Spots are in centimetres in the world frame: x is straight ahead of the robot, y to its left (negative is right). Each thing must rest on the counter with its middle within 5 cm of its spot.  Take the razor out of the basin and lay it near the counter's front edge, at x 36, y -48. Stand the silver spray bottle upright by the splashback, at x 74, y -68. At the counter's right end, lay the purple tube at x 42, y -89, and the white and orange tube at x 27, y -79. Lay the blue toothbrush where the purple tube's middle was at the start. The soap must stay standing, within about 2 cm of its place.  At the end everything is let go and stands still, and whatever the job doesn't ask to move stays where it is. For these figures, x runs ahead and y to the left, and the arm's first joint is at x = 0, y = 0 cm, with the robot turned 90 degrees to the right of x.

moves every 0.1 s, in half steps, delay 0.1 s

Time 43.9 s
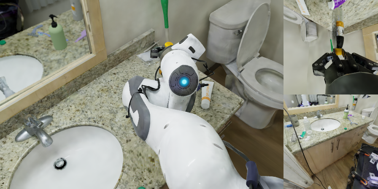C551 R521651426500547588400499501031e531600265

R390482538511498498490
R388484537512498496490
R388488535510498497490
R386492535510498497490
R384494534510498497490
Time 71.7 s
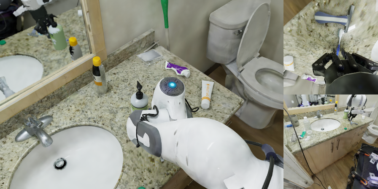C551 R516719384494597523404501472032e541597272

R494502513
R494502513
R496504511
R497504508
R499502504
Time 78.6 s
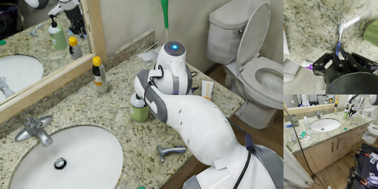C551 R519719427492596525404500472030e548632296

R503498497
R503500497
hold
hold
hold
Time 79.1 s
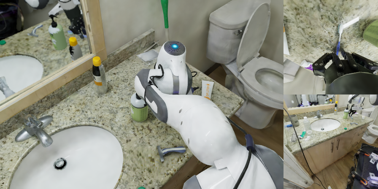C551 R519719427492597524404499472030e548631296

hold
R502480494
R504462489
R506428483
R509400474
R512374464
R517362457
R519362445
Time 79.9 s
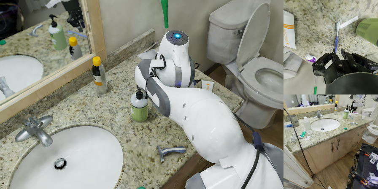C551 R519703427491596526404499472030e549624294

R520366437
R522408429
R521448427
R522482429
R518502443
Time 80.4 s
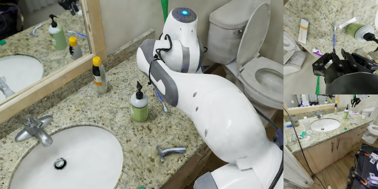C551 R521684420491597525404498472030e549610288

R515512457
R512516470
R512518477
R511518481
R510516482505498498500
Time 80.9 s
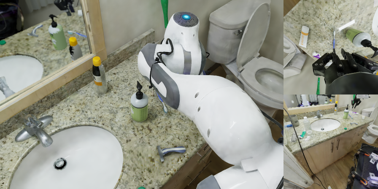C551 R522687416492597523404498473030e549606285

R510512484505498498500
R508506484505496498500
R507500486505496498500
R505496487505496498500
R505496487505496498500
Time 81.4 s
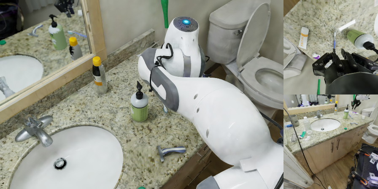C551 R522690415492597523404498473030e549606284

R506496489505496498500
R506496489503496497500
R508500488
R509504486
R510508491
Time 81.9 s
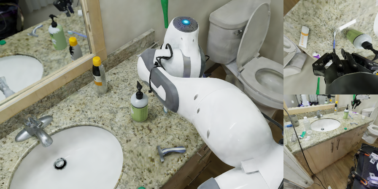C551 R522688414492597525404500472030e549604283

R506508494
R503506499
hold
hold
R499500504
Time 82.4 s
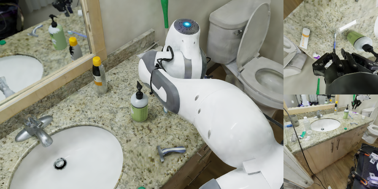C551 R523689413493597524404500471030e549603282

R499500504
R499500504
R499500504
R499500504
R499500504
R499500504
R499498504
R499500504
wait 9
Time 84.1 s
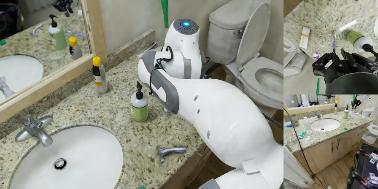C551 R523689413493597524404500471030e548603282

done
